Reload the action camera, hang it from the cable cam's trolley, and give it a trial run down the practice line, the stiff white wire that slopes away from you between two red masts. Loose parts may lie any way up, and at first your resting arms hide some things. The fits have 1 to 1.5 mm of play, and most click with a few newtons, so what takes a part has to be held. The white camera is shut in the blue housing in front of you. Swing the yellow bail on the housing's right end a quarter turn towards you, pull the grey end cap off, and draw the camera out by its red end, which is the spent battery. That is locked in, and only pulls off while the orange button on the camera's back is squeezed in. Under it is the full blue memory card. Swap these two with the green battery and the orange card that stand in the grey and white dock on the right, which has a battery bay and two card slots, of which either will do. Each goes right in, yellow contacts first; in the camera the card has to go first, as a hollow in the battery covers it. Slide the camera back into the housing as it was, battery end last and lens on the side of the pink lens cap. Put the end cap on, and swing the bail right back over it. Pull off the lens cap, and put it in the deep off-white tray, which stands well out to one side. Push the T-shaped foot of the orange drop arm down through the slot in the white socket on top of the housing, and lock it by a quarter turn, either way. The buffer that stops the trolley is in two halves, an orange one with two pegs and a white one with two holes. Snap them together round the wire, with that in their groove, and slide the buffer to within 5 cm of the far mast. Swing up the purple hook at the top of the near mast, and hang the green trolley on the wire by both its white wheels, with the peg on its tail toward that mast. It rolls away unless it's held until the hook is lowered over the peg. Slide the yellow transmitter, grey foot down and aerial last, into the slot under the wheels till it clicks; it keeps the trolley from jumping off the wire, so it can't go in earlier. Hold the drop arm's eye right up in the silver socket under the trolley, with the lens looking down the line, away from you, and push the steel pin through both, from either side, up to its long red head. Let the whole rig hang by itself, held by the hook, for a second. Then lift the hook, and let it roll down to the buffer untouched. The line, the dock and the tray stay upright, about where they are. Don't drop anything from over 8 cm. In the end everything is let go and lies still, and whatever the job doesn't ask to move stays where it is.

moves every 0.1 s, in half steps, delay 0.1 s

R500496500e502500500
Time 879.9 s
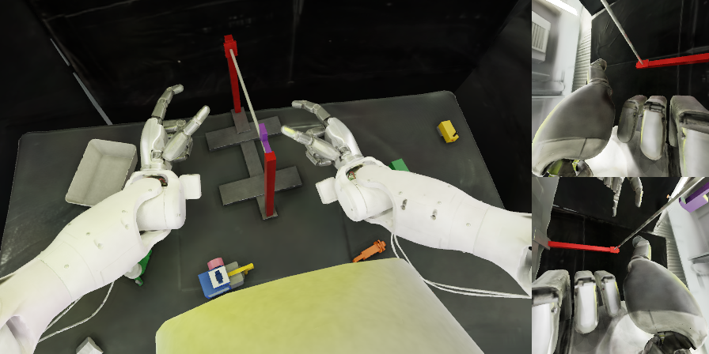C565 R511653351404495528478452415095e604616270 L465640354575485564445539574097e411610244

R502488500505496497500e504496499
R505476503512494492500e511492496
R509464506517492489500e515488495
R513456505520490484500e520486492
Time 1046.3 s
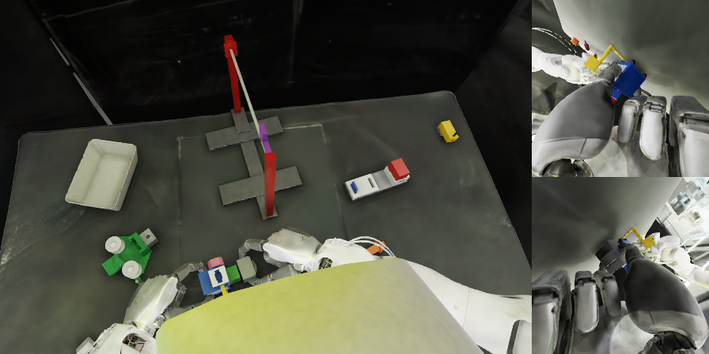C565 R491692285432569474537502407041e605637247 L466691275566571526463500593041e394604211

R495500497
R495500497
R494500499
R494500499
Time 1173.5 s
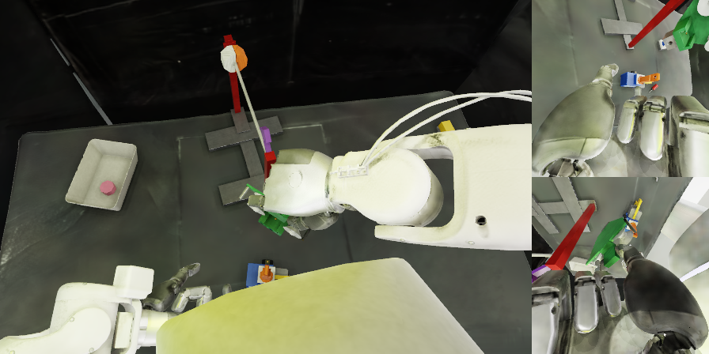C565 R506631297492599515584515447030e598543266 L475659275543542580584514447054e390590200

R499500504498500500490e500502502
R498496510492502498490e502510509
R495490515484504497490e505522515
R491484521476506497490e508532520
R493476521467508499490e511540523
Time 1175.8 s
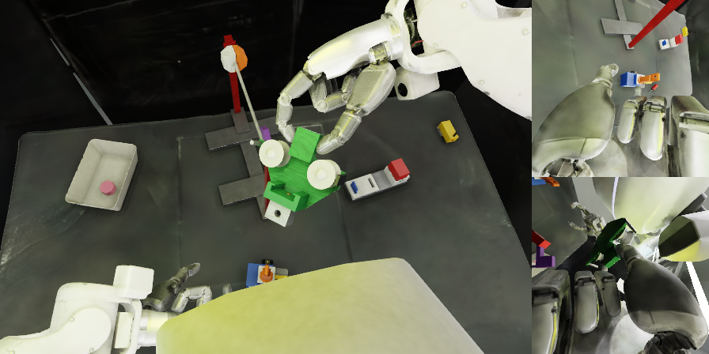C565 R513594307467557425582477447030e607572276 L475659275543542580584514447054e390590200

R489520483476498515490e503536505
R486524479469498518490e503548505
R487526477467500521490e506558501
R489528477461504526490e509564498
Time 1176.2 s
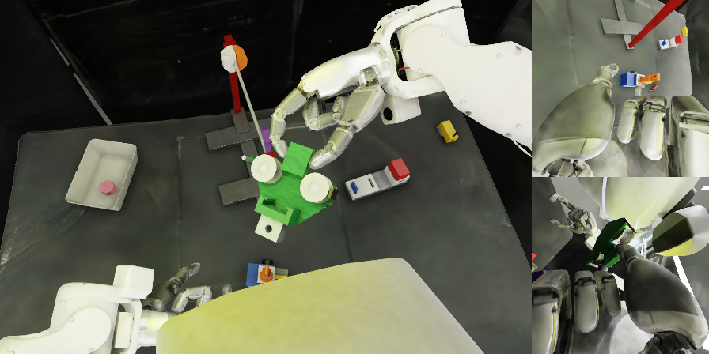C565 R510598303463539416585477452030e607580277 L475659275543542580584514447054e390590200

R493530478455506529490e510570492
R496530481451508528490e509576486
R501530486449510528490e511578480
R508534492446514529490e512578472
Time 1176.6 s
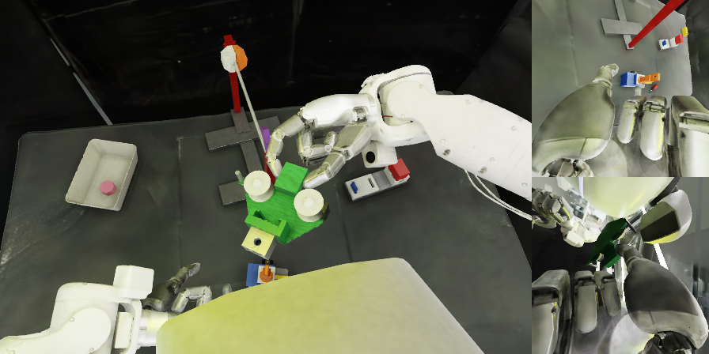C565 R509604298454501411587480455030e609595274 L475659275543542580584514447054e390590200

R513536497445516529490e514576464
R520540502445518527490e516572456
R525546506445522525490e517568449
R531552509444524522490e521560443
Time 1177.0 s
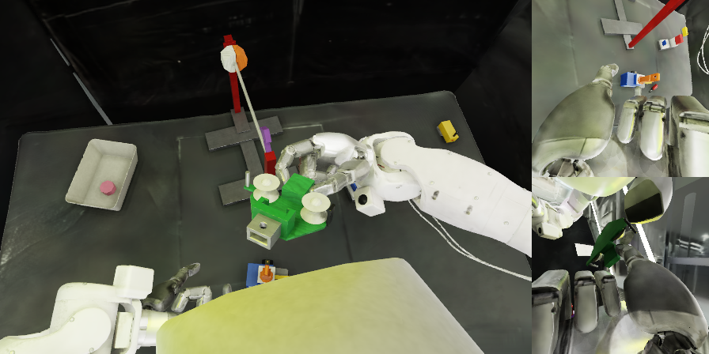C565 R512611298448457426585479452030e612610267 L475659275543542580584514447054e390590200

R537556510447524519490e519552441
R541558509449526515490e520544439
R541560509452526514490e519534441
R542562505455524510490e516528444
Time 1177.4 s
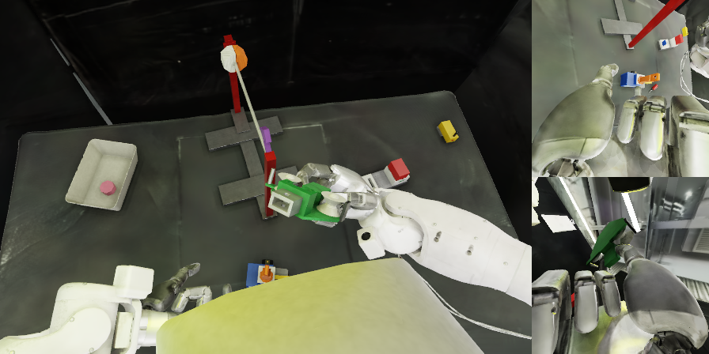C565 R519622300446427459579471446030e616621254 L475659275543542580584514447054e390590200

R540560503459522507490e516522446
R539558500464520506490e515516452
R535550498471516504490e511510459
R528540496477514503490e509506467
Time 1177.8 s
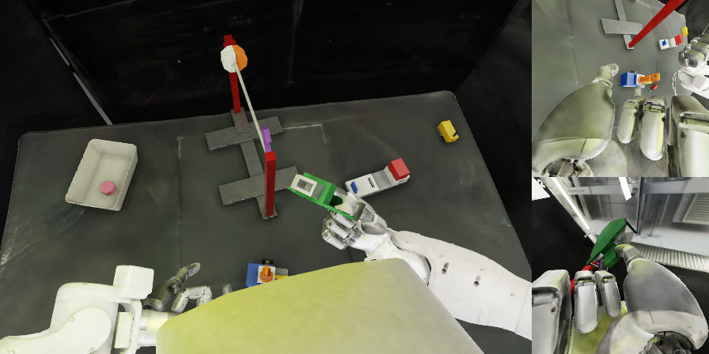C565 R528634300446416491573460444030e619625244 L475659275543542580584514447054e390590200

R519532496481510502490e507504477
R513518499489506502490e505502487
R504506499e501500494
hold
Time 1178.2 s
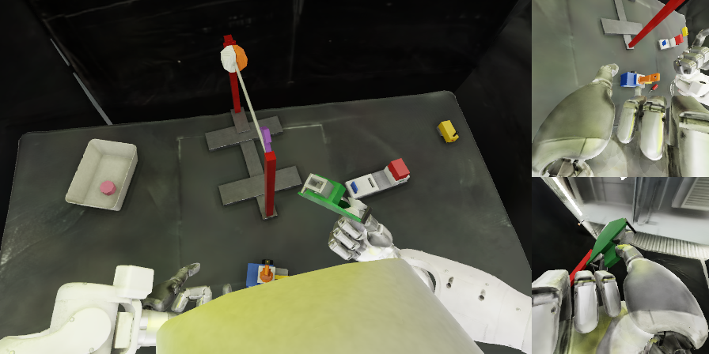C565 R531639300447415503570455444030e621626240 L475659275543542580584514447054e390590200

hold
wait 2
L513496505501502494500e500506508
L547484519506506483500e503524531
L593464533511510468500e508548555
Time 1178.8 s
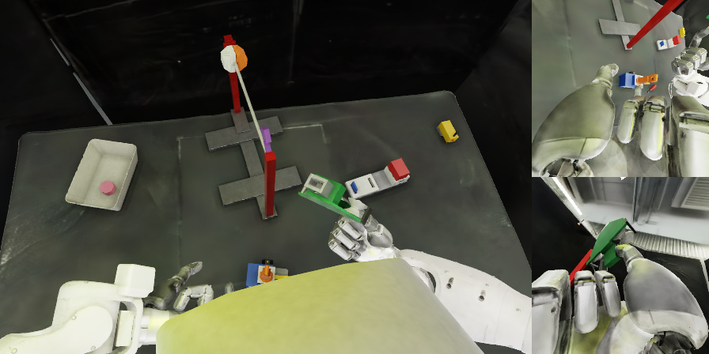C565 R531639300447415503570455444030e621626240 L477658276546539580584511446054e391592202

L628440541517512452500e520576568
L644416544518508436500e535600565
L635394546518502426500e550616552
L607384546515496423500e563620532
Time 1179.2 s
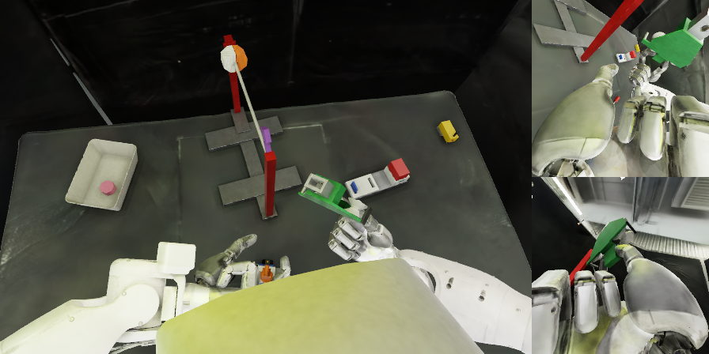C565 R531639300447415503570455444030e621626240 L503643286560508580580487441054e396608214

L566390545512490429500e565610510
L530414539509486442500e558584496
L509450524504490464500e536550494
L502482509501496486500e515520495
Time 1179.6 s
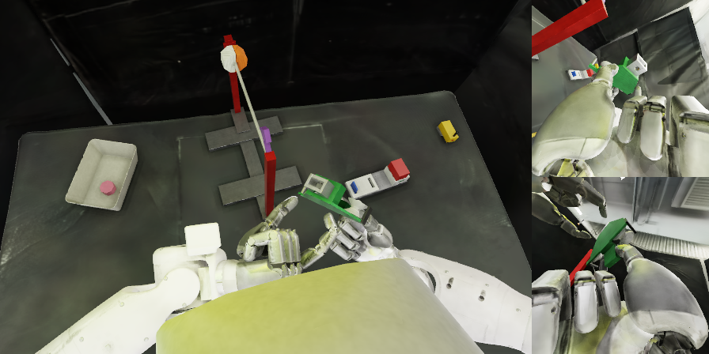C565 R531639300447415503570455444030e621626240 L515622295550475583571457444054e408627217

hold
hold
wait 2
L503498505
L506496510
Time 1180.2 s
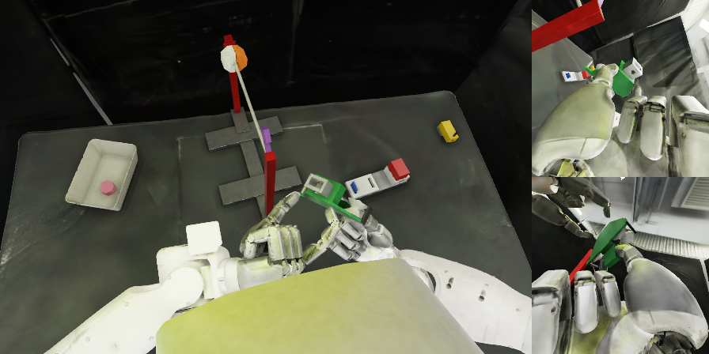C565 R531639300447415503570455444030e621626240 L515621295548473584570454445054e409630217

L506494510
L505496505
L505498505502500500500e514518493
L505498507e518520494
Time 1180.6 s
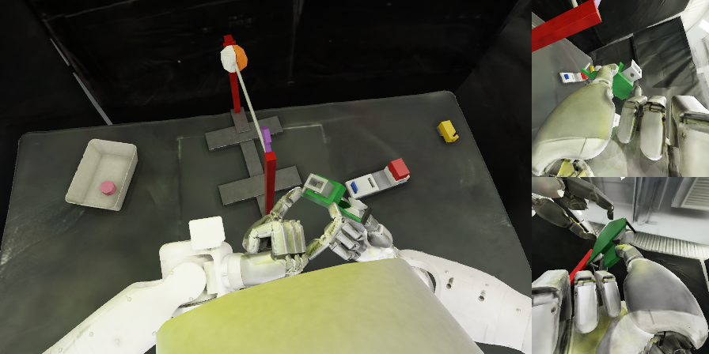C565 R531639300447415503570455444030e621626240 L516620297548473583570455445054e411631218

L505498507
L505498507
L503498505
L503498505
